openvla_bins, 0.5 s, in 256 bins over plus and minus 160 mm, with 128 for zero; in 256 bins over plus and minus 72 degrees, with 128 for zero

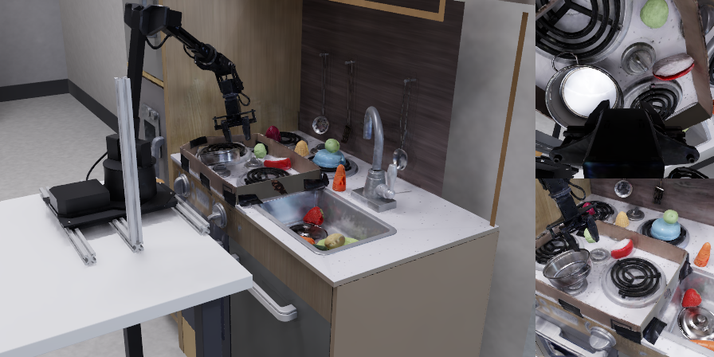R -69 -98 1461, 18 98 4, 98 -18 -10, 33. Camera 558, 0 -92 -39

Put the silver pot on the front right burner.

129 131 129 128 128 128 163
